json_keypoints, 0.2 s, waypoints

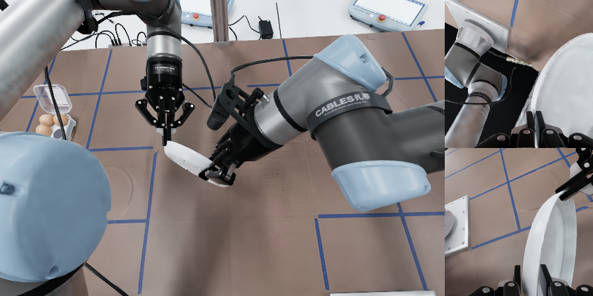R 378 37 254, -15 65 -74, 92 -19 -35, 24. L 450 126 251, -92 1 -39, 17 -89 -43, 5. Camera 223 -15 694, 42 4 -91, -2 -100 -5
{"right": {"points": [394.9, -41.9, 342.7, 357.4, 40.8, 261.3, 397.6, 32.4, 246.0]}, "left": {"points": [560.1, 124.8, 297.6, 451.9, 114.8, 245.3, 447.6, 136.8, 255.9]}}

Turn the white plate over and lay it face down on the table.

{"right": {"points": [394.9, -41.3, 341.7, 368.2, 39.1, 256.2, 386.6, 35.3, 249.2]}, "left": {"points": [560.2, 124.9, 297.0, 451.4, 116.9, 246.2, 447.9, 134.7, 254.8]}}
